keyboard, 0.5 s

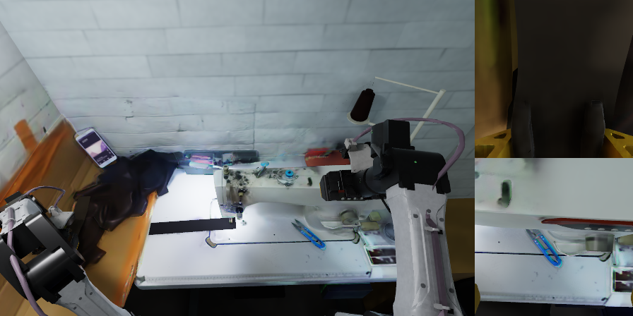R 269 511 371, -3 88 48, 100 0 6, 94. L -560 760 325, -12 99 0, 99 12 10, 46. Camera 821, -1 73 68, 100 1 0

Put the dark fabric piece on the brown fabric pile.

L> x3
